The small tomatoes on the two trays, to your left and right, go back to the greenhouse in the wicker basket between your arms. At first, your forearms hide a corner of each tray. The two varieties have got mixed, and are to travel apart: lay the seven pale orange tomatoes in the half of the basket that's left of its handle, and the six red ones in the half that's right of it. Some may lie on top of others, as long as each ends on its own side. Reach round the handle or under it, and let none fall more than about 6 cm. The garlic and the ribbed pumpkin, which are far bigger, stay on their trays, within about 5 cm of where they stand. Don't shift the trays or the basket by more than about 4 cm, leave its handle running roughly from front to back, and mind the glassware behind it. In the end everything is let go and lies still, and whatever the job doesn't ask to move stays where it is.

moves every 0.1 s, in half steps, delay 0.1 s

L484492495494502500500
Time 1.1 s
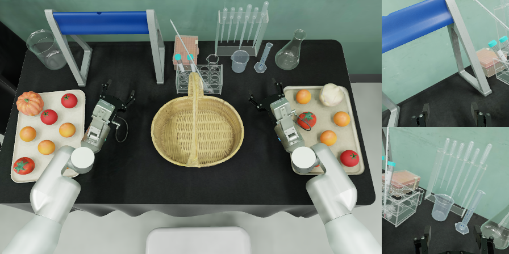C569 R550687356467510594588468534071e593662221 L440688357529512595589531468071e399657220

L465486493486504501500
L429474485476508504500
L408468479468512504500
L384466477464512507500
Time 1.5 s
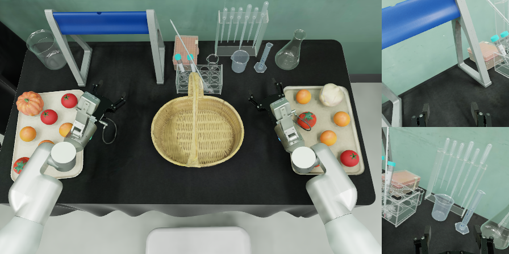C569 R550687356467510594588468534071e593662221 L429685354535529589587525457071e390649219

L378472473460514507500
L370478476460514507500
L364484478460512507500
L374498481462510507500
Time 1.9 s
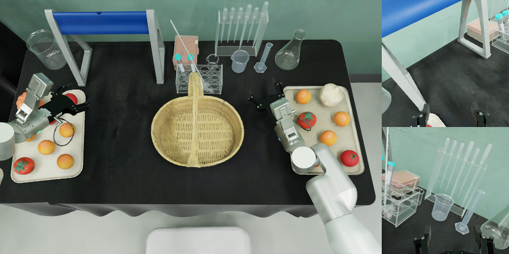C569 R550687356467510594588468534071e593662221 L404682346544556570580511441071e379635222

L385506485466508507500
L415510488474506504500
L438506497482502501500
L474504502492502501500
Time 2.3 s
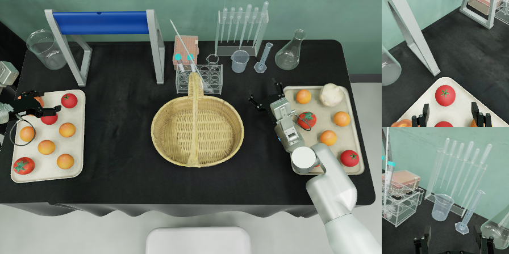C569 R550687356467510594588468534071e593662221 L386685342545571554576500435071e377629229

L492498505
hold
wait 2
R514496495496498498500 L511518511
R525490490492496499500 L520538523
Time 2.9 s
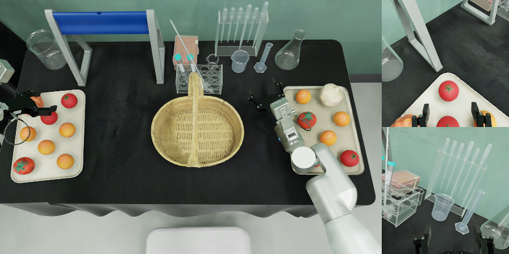C569 R550687356466511593588469536071e595661220 L385686344545571554576501435071e379630233

R551482482486494495500 L535566535
R564480475479492494500 L537584543
R586474469475490492500 L535574535
R596474465471488490500 L524554526
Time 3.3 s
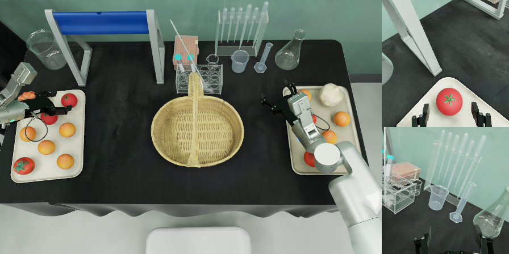C569 R562684351461526588585473546071e605652217 L392701351546571553576500435071e385635240

R606476464471488488500 L509526513500498500460
R606478464471488488500 L504508506500498498460
R607486462471488488500 L498498502500500500460
R610488464471490490500 L500498502500500500460
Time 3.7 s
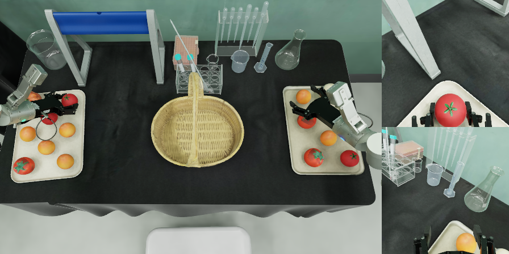C569 R582681342454548575577479560071e616638215 L393704352545571554576500435050e388637244

R612492466469490490500 L500498502500500500460
R610494468471490490500 L500500500500500500460
R608498468471490490500 L500478498
R606504468471490490500 L500458494
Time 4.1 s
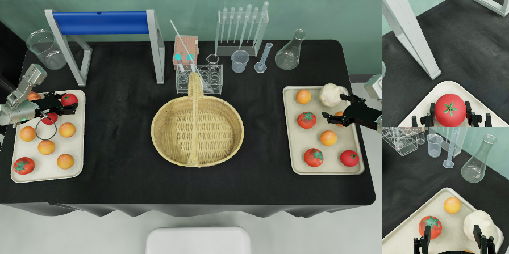C569 R603682333452567557570490571071e620628219 L394703352546571554576500435049e387636242

R594502475475492492500 L511428485502502500490
R579504480480494496500 L526412476502504498490
R555504490486496497500 L560414467504510498490
R538502495490498499500 L585426461504512498490
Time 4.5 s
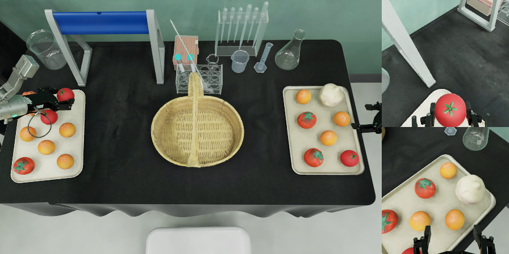C569 R620684327453578542565499576071e619626227 L400686349548569554575499433049e382633235

R516500499 L611448456504514498490
R504498504e504482506 L621464455504514498490
Re506480500 L631482452504514496490
R506502498 L631488454504514496490
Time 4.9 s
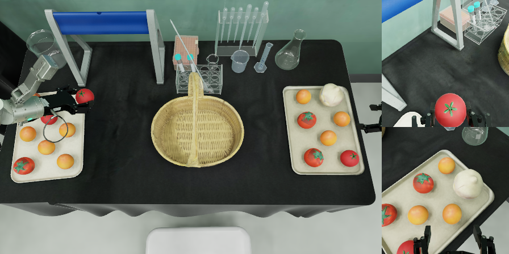C569 R622684327452578540565501576071e619625230 L424677340555566551568500427049e379633228

L633498452502514496490
L635500454504514496490
L627504454504514496490
L619506457502514496490
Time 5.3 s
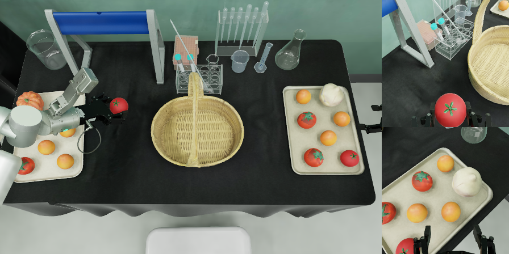C569 R622684327452578540565501576071e619624230 L451677332561563548561500421049e381638226

Re504484500 L588504467502510496490
Re506482500 L562502475502506496490
R506500498 L529504488
L512504493
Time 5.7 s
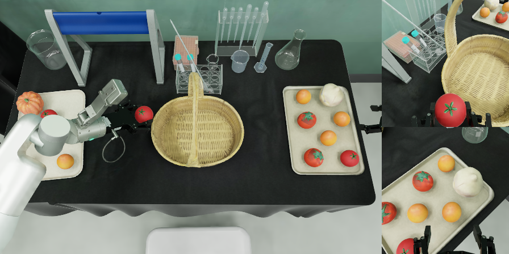C569 R622684327453579540565500576071e620622230 L464677327565561545557500418049e384642226

hold
hold
hold
hold
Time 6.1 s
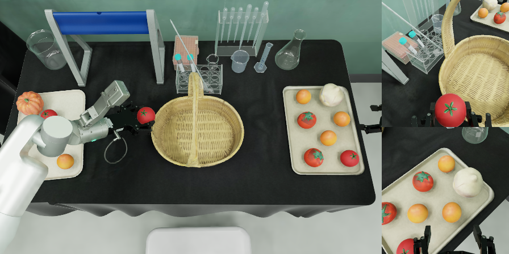C569 R622684327452578540565501576071e620622230 L464677327565561545558500418049e384642226

hold
hold
hold
R492520507 L517502493494504496490
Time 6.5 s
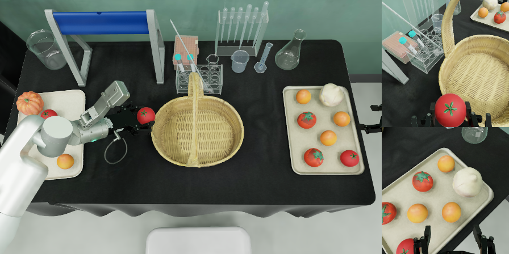C569 R622684327452578540565501576071e619623231 L464677327564562545558500418049e385642227

R485540515 L535502483489508493490
R470574522 L564508473483512487490
R462594527 L582516466477514484490
R463584521 L597528463473518482490
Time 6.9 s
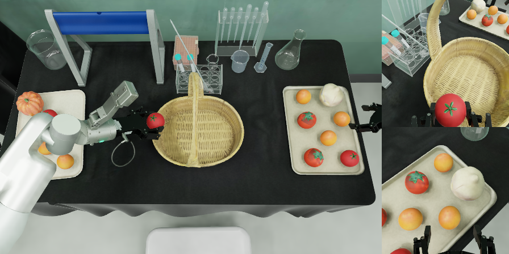C569 R618696332453578541565500576071e617627235 L476680321572561532550485415049e389646231

R473562514 L600536466473518484490
R488530507500500500460 L602542472473518486490
R494510502500498500460 L603546476473520486490
R498502500500500500460 L601548482475518490490
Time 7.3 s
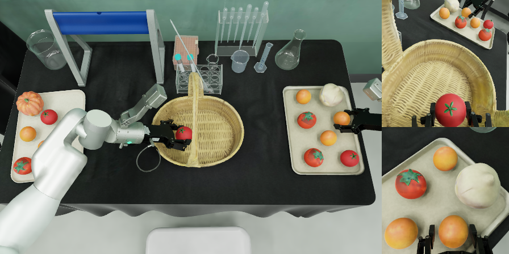C569 R615704334453578540565500576047e613630239 L496689314582557509536462415049e401651240

R498502500498500500460e504488504 L599548489477516492490
R498502498498500500460e504488504 L588536495481514493490
R502502498498498498460 L572530503486512495490
R502486496 L557518506490510497490
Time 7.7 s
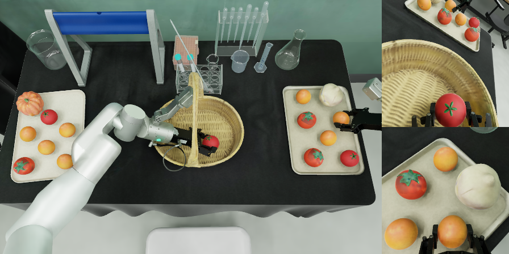C569 R615704334453579540564500577047e614629239 L514698312584553492525449418049e414654250

R500470496 L545514507492506499490
R492442495 L523504506496502498514
R483424493 L506500504500502500510
R461422491504498504490 L500498502500500500508
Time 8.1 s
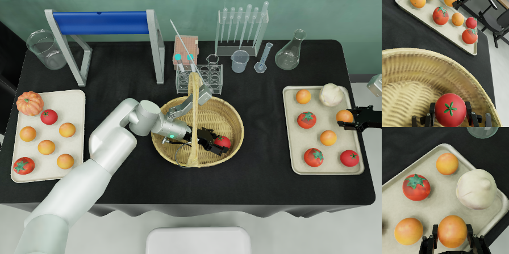C569 R613694333453579539565501576047e617626234 L520700312584552488523445419058e420654254

R441426488506498506490
R417442484507496508490 L480488500504498500500
R400454481505496508490 L460480495508496499500
R388472478503496508490 L422466498512492501500
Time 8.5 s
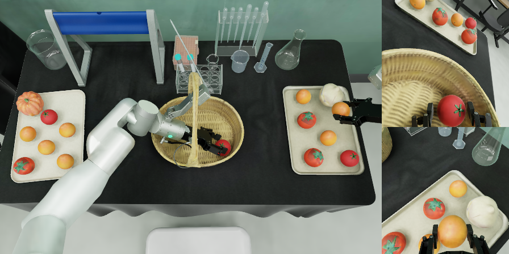C569 R598680331449575543564499577047e621620226 L516698312585553491523448418058e415653251

R384480481505494510490 L399454496516490503500
R380490479503494510490 L380444507521486506500
R380496479503496510490 L375440511521486508500
R378500479503496510490 L369442522521486512500
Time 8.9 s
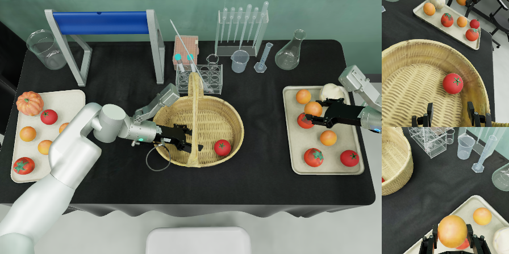C569 R575676330445570546562498578047e623619223 L493686313583556505532460414058e399649242

R380506477501496510490 L368448528521486514500
R376508477503494510490 L366458536519486515500
R376510477503494510490 L365466540517486515500
R388510476499496510490 L362476530509492515512
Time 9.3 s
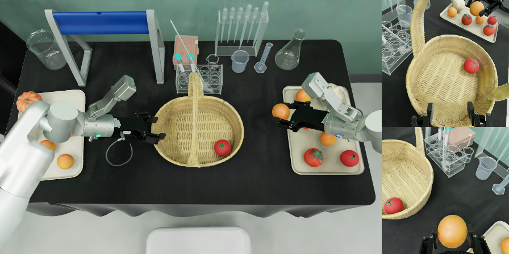C569 R552675327441565548561496579047e621623224 L466678320575562521544476413058e385639233

R400512475499496510490 L359484519503498516512
R424512480499496508490 L352490507503498516508
R442512480496496506490 L353494493503498516500
R469510488496498504490 L354504477501498518500
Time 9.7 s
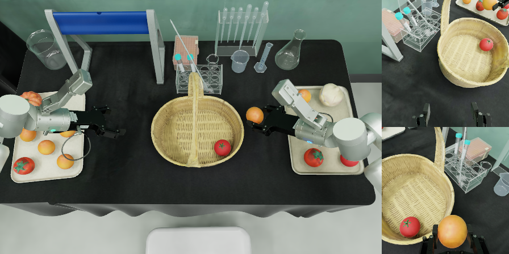C569 R537676325438561548560497580047e619627226 L438675321568569523546483413070e376627227

R485510489496500504490 L357510467501498518500
R493512490 L358516456499498518500
R493510488 L360520452499498516500
R493508490 L362526448499498516500
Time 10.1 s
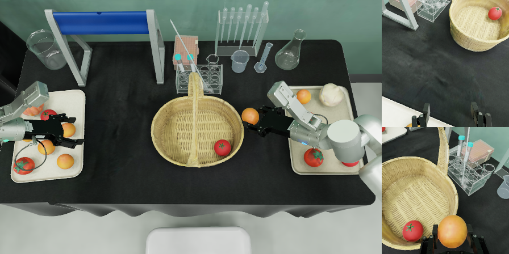C569 R536676325437561549560498580047e619628226 L409678313560576524548490413070e371614219

R495508492 L361532444499498518500
R498506496 L365538442499498518500
R500504498 L367542442499498518500
L376548447497498516500
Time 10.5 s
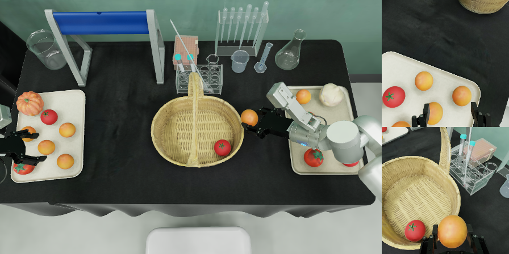C569 R536677324437561548560499580047e619628226 L382684302550583526549498413070e369604214

L384550455497498514500
L417540468499498508500
L444532478
L473516490
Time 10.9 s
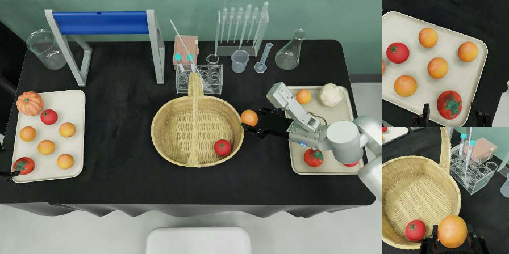C569 R536677324437561547560500580047e619628226 L364693295544586525549500413070e369605213

L492504501
L500496504
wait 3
R481502493494496502490 L508518505
R463504489488492505490 L517538507
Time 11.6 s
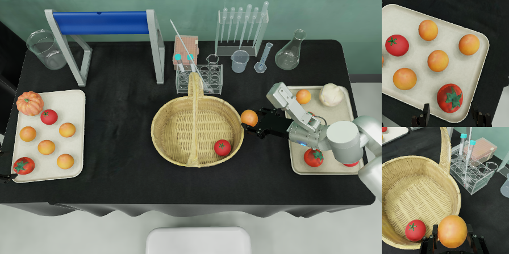C569 R535677324436562546559501581047e618629228 L363694295544586525549500413070e369608214

R428508479481484511490 L521550508
R408514475477480516490 L517550507
R394526474475478518490 L510530505500500500460
R392534474473478516490 L504510502500500500460
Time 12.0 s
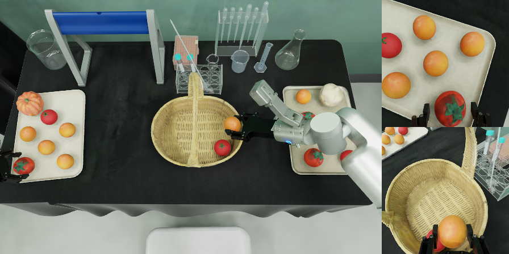C569 R518681319425561527547519586047e611636236 L367703296544586525549500413057e370613215

R390542476473480514490 L498500502500498500460
R390544478473480514490 L498502500500498500460
R392550480475480514490 L498502500500500500460
R396552484479482512490 L498502500500500500460
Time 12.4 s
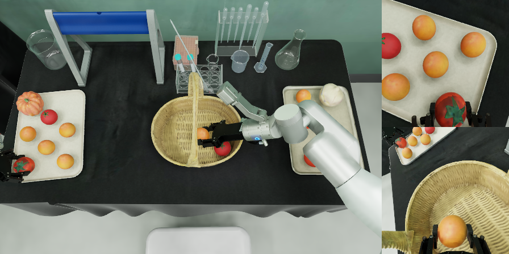C569 R497691314417556505532540586047e598644248 L367703297544586525549500413050e370613215

R411544487483486507490 L500486500
R425536490484488505490 L500470498
R444526496490490505490 L506450498
R456520497492494503490 L514436499
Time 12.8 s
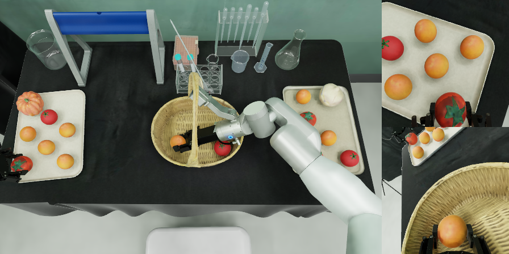C569 R482699312415552492523550583047e585648256 L368697297545586526550500413050e369608214

R476510498496498502514 L535432505502500500490
R490502495498498502510 L553434508504500496490
R498500496498498500508 L577448506502500494490
R498500496 L589456511504498494490
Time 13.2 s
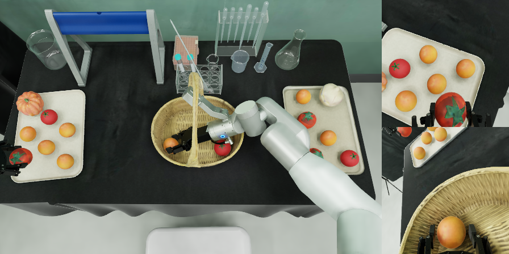C569 R479700312415551490521552583056e582648257 L378683300547583529552501414050e369596212

R516488497502500500500 L603468512503500492490
R536480497506502498500 L603476514503500492490e501492492
R575464504510508495500 L608480520505500490490e500506494
R597450505514512495500 L610480526509500489490
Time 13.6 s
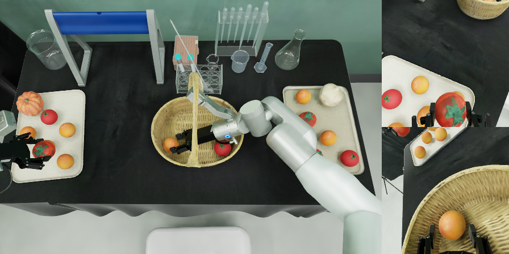C569 R486696312415553493524549584056e589646254 L399678304551579533553500415050e369591211

R617444513517514493500 L612488524507498489490
R625442515519514491500 L614492520505498490490
R630446522519514489500 L614492522507500489490
R630452526519514489500 L614492524509500487490
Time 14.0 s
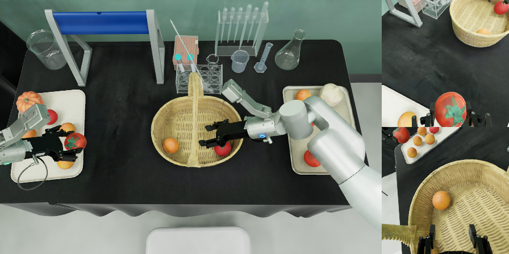C569 R511684316419558510535535587056e606638243 L421677308556574537555501417050e369598212

R633458530519516489500 L614494524507498487490
R635464530517516489500 L612496524507498489490
R636476522511510487514 L614494526509500487490
R640484516509504487514 L614494524507500487490
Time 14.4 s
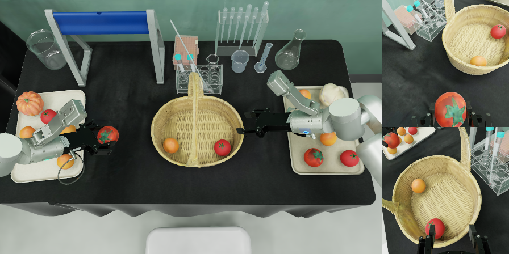C569 R538677321425562524545521587061e616628233 L444677313560568542557501418050e370612216

R645494507509504489508 L600496521505500490490
R646504499507504487500 L590496517505500490490
R645518485505504488500e519472458 L563498513506498494490
R641524481505504490500 L547498507
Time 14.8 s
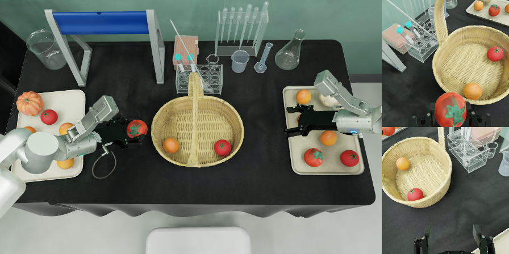C569 R567676321430566529547511588070e622620226 L461676317563563546558501419050e374625221

R639540476505504488500 L522498504
R636546474505504488500 L510498503
R624556473503504490500
R613562477503504490500
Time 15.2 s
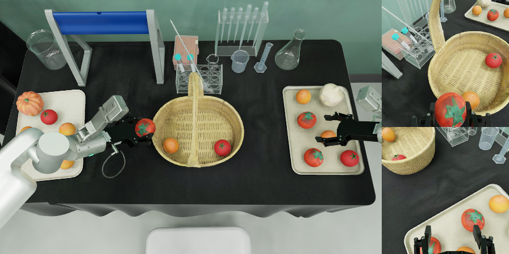C569 R594685317436569534549503587070e623618221 L464676317564562546558501418050e376629222

R579554482502502494500
R551542488
R522522494
R506508498
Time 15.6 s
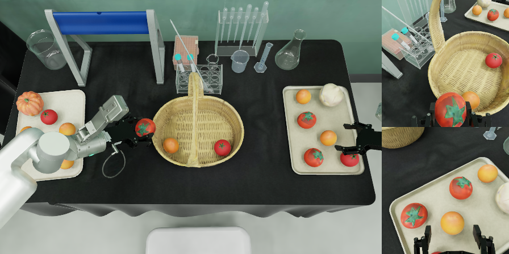C569 R606693315439571535550500586070e623620221 L464676318564562546558501418050e376629223

hold
hold
R486526505 L518498501497496492490
R477548512 L536496503493494488490
R471558512 L567506505487490483490
